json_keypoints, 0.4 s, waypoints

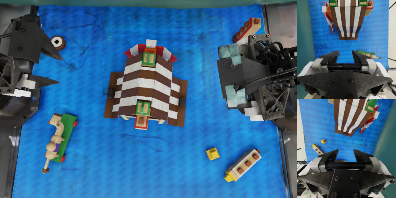R -15 -177 247, 11 23 -97, 97 16 15, 58. L 24 226 230, 3 -45 -89, -99 8 -8, 48. Camera -138 9 678, 20 0 -98, 1 -100 0
{"right": {"points": [-28.2, -204.8, 362.6, -53.0, -183.4, 240.7, 23.4, -170.6, 252.6]}, "left": {"points": [20.2, 279.8, 337.5, -9.3, 229.0, 227.6, 57.8, 223.8, 232.7]}}

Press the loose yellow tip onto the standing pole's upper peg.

{"right": {"points": [-144.5, -204.8, 279.5, -189.9, -196.9, 161.8, -115.1, -170.0, 161.6]}, "left": {"points": [20.2, 279.8, 337.5, -9.6, 229.0, 227.5, 58.2, 223.9, 232.6]}}
